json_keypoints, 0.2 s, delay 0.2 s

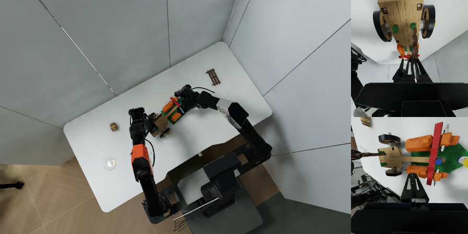R 414 -24 111, 15 54 -83, 27 -83 -49, 0. L 420 125 157, 18 -48 -86, 97 25 7, 6. Camera 119 148 1462, 20 -10 -98, -46 -89 0
{"right": {"points": [396.1, -89.2, 210.7, 411.4, -16.1, 116.2, 416.8, -32.6, 106.4]}, "left": {"points": [398.2, 182.6, 260.2, 432.5, 128.5, 158.0, 407.8, 122.1, 156.2]}}

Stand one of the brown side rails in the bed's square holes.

{"right": {"points": [409.2, -71.3, 198.7, 439.8, -0.7, 106.0, 442.8, -17.9, 96.2]}, "left": {"points": [417.7, 195.5, 232.7, 445.1, 141.4, 128.7, 426.0, 135.4, 128.7]}}
